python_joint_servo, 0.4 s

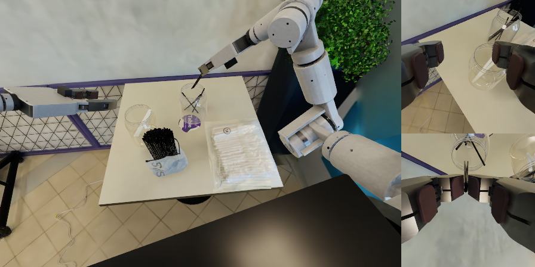R joints 152 -84 62 96 31 -103 14, 717 -258 340, 62 30 -72, -43 90 0, 16. L joints -125 -67 123 -104 -50 66 8, 733 167 283, 51 -62 -59, -78 -63 -1, 100. Torso joints 345. Base. Head -19 55. Camera 57 -21 820, 57 -19 -80, -32 -95 0
right.servo_j([2.657, -1.471, 1.080, 1.680, 0.538, -1.796, 0.253])
right.gripper.move(0.016)
left.servo_j([-2.188, -1.175, 2.138, -1.819, -0.872, 1.157, 0.134])
left.gripper.move(0.100)
torso.move(0.345)
base.move(0.000, 0.000, 0.000)
head.move(-0.327, 0.965)

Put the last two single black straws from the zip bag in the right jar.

right.servo_j([2.665, -1.559, 0.975, 1.411, 0.434, -1.689, 0.280])
right.gripper.move(0.017)
head.move(-0.326, 0.962)
